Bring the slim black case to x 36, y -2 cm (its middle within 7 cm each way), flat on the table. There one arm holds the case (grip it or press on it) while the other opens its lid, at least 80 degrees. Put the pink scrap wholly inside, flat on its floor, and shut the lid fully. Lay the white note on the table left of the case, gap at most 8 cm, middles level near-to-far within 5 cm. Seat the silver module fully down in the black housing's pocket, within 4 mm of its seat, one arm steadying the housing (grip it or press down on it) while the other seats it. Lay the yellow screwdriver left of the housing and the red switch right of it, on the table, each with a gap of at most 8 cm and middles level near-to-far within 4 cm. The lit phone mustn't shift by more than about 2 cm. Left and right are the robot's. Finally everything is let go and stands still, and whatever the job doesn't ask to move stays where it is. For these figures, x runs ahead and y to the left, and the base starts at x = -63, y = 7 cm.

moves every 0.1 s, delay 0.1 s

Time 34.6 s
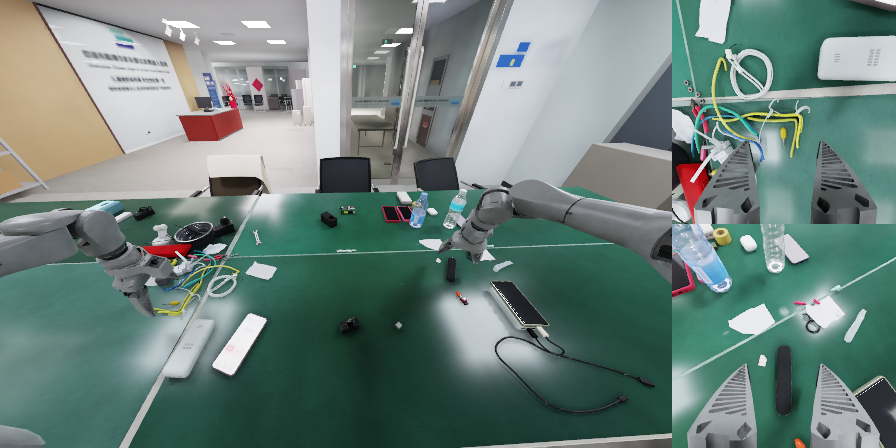C536 R626642390518592533588500453119e622550283 L355642344489598513502514401119e381528255 E500536

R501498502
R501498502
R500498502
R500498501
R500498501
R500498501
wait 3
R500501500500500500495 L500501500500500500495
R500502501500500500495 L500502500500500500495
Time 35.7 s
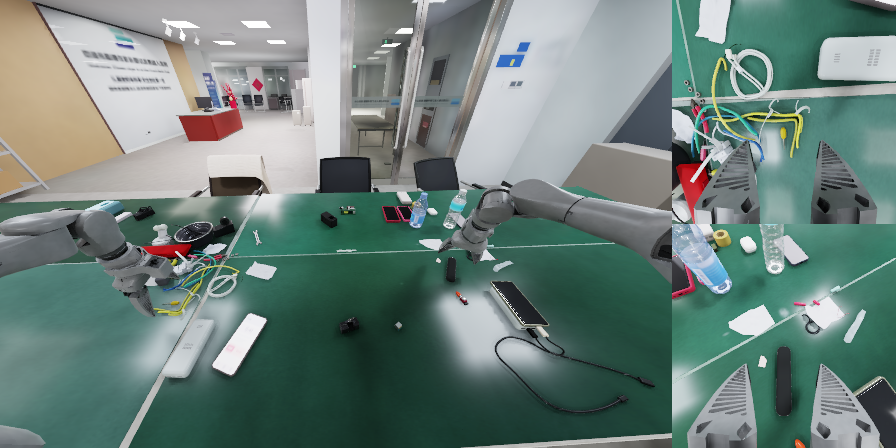C536 R626642390518592534588500452118e622549283 L355642344489598513502514401118e381528255 E500536

R501503501500500500492 L500503501500500500492
R501504501500500499492 L500503501500499500492
R501505500500500499492 L501503501500499500492
R502506499500500500492 L500503501500500500492e500511498
R502507499499500500492e501495501 L500503501500500500492e500512497
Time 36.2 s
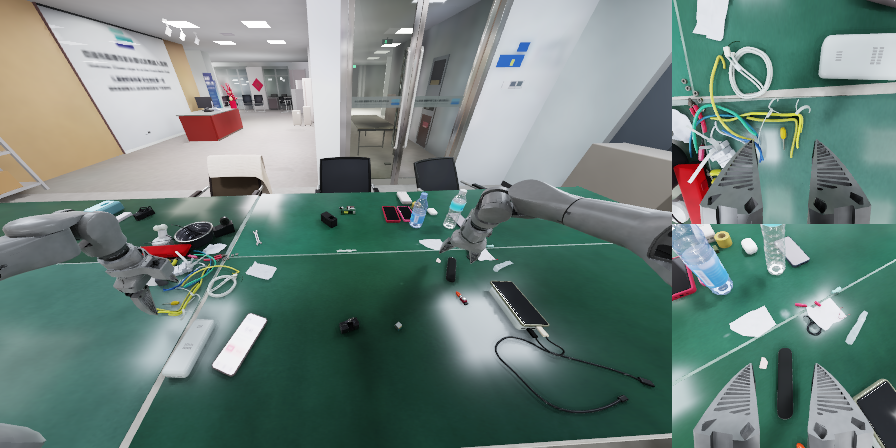C536 R626642391518592535588501453102e622550283 L354642345488598513502514401101e381530255 E500536

R503507499499500499492e500495502 L503509497500500499492
R500499505501501500492 L502506499500500499492
R500502502500501500492 L501504500500499499492
R501506500500500500492 L500503501500499500492
R501506499500500500492 L499503501500500500492
